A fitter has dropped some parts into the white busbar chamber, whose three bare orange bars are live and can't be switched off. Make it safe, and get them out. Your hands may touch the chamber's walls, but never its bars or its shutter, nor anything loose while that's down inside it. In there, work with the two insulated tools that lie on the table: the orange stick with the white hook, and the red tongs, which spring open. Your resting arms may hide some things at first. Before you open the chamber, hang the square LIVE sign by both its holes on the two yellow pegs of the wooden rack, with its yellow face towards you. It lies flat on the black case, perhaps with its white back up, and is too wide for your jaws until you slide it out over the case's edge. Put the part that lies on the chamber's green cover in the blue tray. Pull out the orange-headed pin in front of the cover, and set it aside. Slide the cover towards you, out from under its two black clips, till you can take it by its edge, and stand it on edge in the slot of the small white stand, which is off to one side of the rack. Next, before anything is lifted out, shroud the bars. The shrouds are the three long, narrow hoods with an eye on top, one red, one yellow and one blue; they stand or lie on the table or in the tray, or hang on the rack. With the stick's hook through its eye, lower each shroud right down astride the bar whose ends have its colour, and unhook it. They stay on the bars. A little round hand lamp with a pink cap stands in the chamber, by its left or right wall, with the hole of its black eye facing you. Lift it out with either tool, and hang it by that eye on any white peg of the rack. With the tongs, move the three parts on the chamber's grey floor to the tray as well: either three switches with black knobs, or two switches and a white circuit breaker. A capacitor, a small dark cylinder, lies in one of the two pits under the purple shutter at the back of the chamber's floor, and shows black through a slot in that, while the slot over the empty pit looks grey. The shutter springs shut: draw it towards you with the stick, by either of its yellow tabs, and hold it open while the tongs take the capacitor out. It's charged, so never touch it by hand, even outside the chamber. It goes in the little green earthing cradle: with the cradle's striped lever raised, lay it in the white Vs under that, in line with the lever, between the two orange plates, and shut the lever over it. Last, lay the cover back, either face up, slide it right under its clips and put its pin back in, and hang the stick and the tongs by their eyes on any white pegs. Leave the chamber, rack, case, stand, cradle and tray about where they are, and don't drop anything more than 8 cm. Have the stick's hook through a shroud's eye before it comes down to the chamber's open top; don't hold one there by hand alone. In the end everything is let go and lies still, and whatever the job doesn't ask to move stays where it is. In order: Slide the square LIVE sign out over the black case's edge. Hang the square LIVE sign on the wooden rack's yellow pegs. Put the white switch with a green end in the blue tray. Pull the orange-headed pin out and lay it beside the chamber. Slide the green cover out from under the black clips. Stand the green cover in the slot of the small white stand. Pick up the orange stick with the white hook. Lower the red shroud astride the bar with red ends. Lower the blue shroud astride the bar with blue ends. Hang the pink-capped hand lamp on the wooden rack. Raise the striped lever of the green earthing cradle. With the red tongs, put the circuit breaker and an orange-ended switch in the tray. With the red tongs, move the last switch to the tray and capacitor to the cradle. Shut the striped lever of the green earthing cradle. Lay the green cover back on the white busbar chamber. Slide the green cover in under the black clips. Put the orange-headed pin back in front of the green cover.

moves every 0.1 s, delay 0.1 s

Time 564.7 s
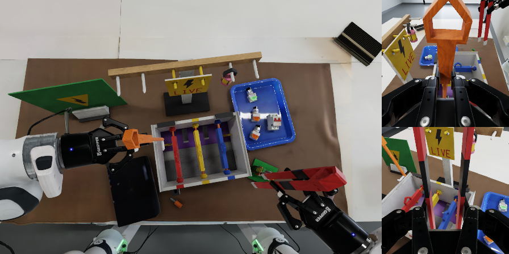C581 R558611238449550570583509555047e639599090 L478612260588542519520504402020e342615164

R426517554487530488500
R432517549487526489500
R439515544488522491500
R456519534490514494500
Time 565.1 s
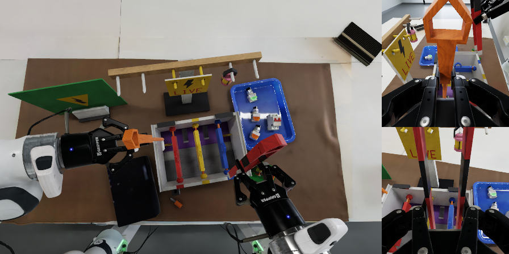C581 R537614250482561577598503520047e603588095 L478612260588542519520504402020e342615164

R470523525492507497500
R481531517493501499500
R487537512494499499500
R488541509495497499500
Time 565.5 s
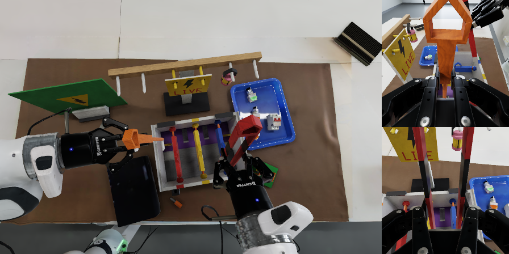C581 R532617254490564576599502512047e592587100 L478612260588542519520504402020e342615164

R488545509496497499500
R488546508497497499500
R489547508497497499500
R490538501497497499500
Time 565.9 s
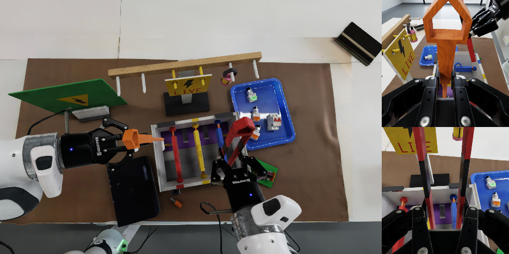C581 R532625254490565576599502512047e591587101 L478612260588542519520504402020e342615164

R491530494497497499500
R492522487497497499500
R492517480498497499500
R495513474498497499500
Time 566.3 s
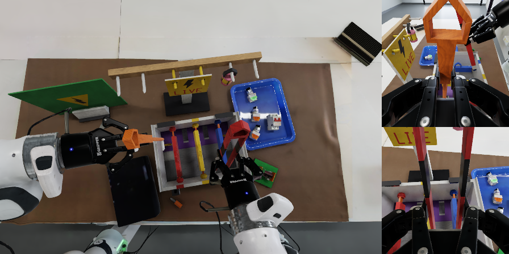C581 R532630252490565575599502512047e592587100 L478612260588542519520504402020e342615164

R499511471498497499500
R501510470
R502511471
R501512473
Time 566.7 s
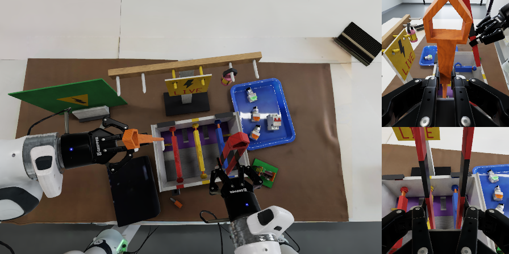C581 R532629245489565575599501513047e595590094 L478612260588542519520504402020e342615164

R500512474497499499500
R500512475497499499500
R499512475497499499500
R500512475497498499500
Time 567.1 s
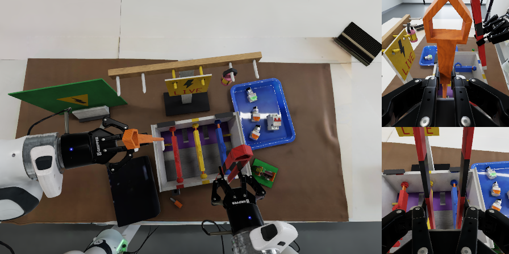C581 R533629239490565576599501513047e598593089 L478612260588542519520504402020e342615164

R500512475497498500500
R500512477497498500500
R499512479497498499500
R497510490497498499500
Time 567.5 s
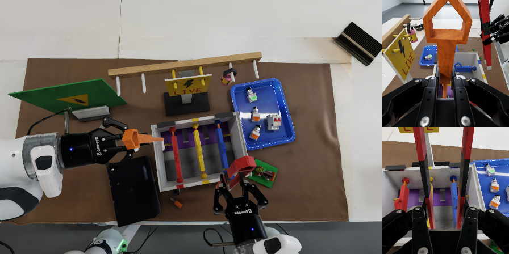C581 R534629235489564576599502513047e601596085 L478612260588542519520504402020e342615164

R495508500496498499500
R493505509496498499500
R492502514496498499500
R490491515496497499500
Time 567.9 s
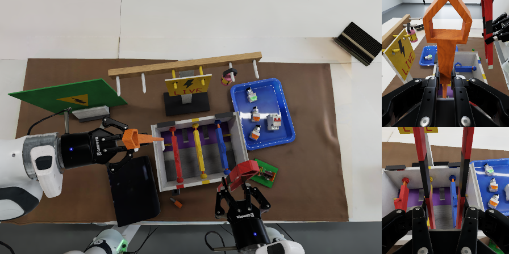C581 R535627234490563577599502512047e601597083 L478612260588542519520504402020e342615164

R488482515496497498500
R487476514495496498500
R486474514494496497500
R486480514494495496500
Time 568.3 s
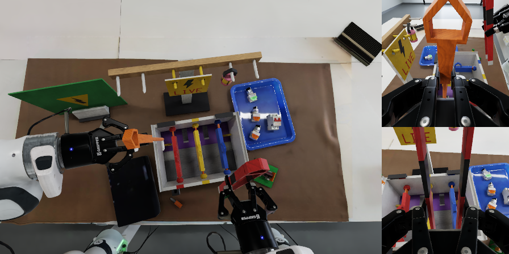C581 R535619235490562578599504510047e600597084 L478612260588542519520504402020e342615164

R486487515494495496500
R486499515494495496500
R487507514494495496500
R488511513494495496500
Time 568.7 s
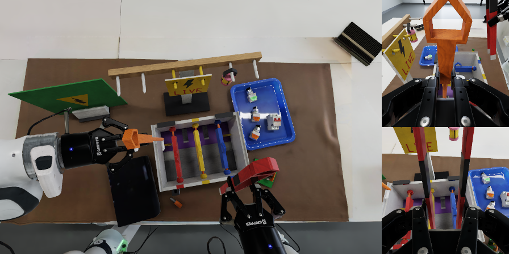C581 R535612236490562577599504510047e599596085 L478612260588542519520504402020e342615164

R489512512494495496500
R489512511495495496500
R489512511495495496500
R490512511495496497500
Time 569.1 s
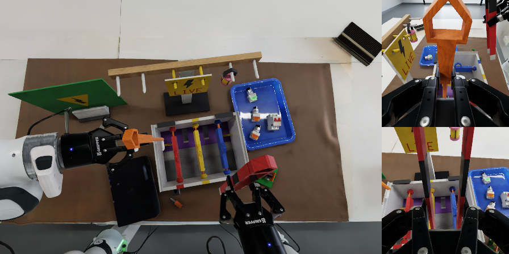C581 R534612237489563577599503511047e599595086 L478612260588542519520504402020e342615164

R491511510495497498500
R494510507496498499500
R496507504
R498504500
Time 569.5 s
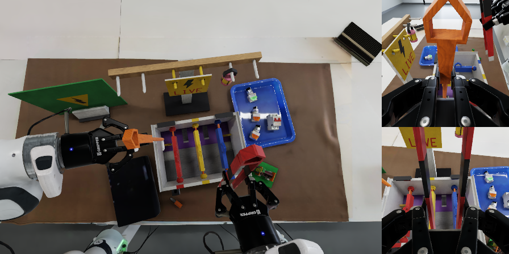C581 R532614240488567573599501515047e599591091 L478612260588542519520504402020e342615164

R500501497
R501499496
R502499496
R503499496
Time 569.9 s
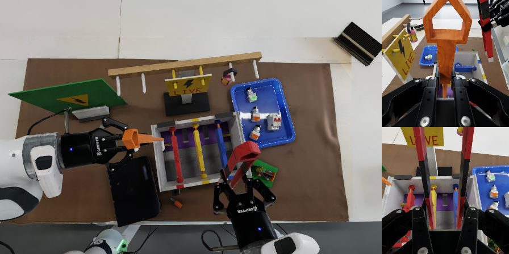C581 R531615240488567573599501515047e599591092 L478612260588542519520504402020e342615164

R503499497
R503499497
R503499497
R503499497
R503499497
R503500497
R503501498
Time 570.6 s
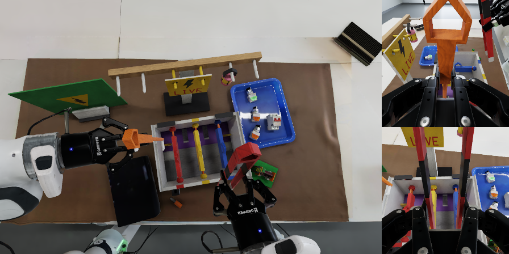C581 R531614239488567573599501515047e599591091 L478612260588542519520504402020e342615164

R503502499
R502502500
hold
hold
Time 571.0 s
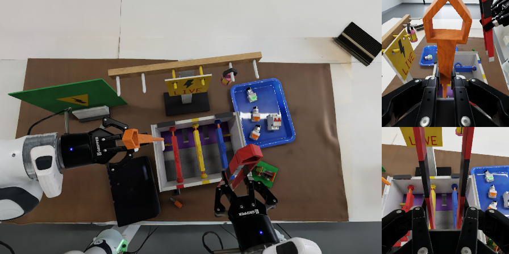C581 R532615239489567573599501514047e599592090 L478612260588542519520504402020e342615164

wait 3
R497502512
R494506523
R491509535
R485514545
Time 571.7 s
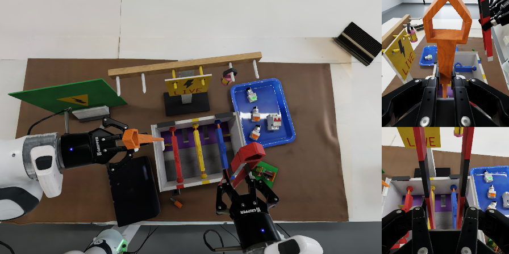C581 R533615241489566574599501513047e597591091 L478612260588542519520504402020e342615164

R481520547
R479523546
R480525534498497500500
R481527523498497500500
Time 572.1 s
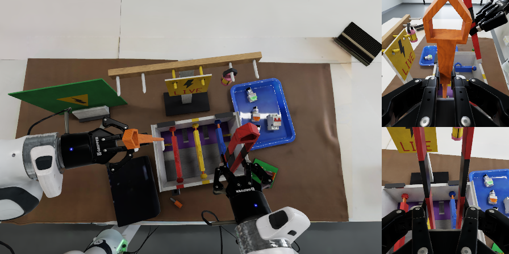C581 R532620251490566575599501512047e592588097 L478612260588542519520504402020e342615164

R483528513
R486530507
R489532504
R490532503
